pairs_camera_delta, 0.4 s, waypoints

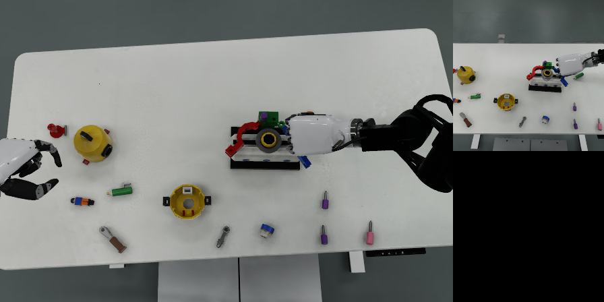R 170 -15 900, 0 29 96, -100 4 -1, 9, tips -41 132 185, -46 165 204, -49 122 151, -69 128 142, -89 134 133. L -320 41 763, 65 23 72, 11 -97 21, 23, tips 37 99 198, 41 158 210, 44 111 155, 65 115 148, 87 119 142. Camera 959, 0 -30 -95

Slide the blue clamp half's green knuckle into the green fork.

R: position x=-2 y=-1 z=+2 rotation rx=-0.5 ry=+0.0 rz=-0.3 grip=-9 thumb thumb_x=+0 thumb_y=-1 thumb_z=+0 index index_x=+0 index_y=+1 index_z=+0 middle middle_x=+0 middle_y=+0 middle_z=+0 | L: position x=+0 y=+0 z=+0 grip=+2 thumb thumb_x=+0 thumb_y=+0 thumb_z=+0 index index_x=+0 index_y=+0 index_z=+0
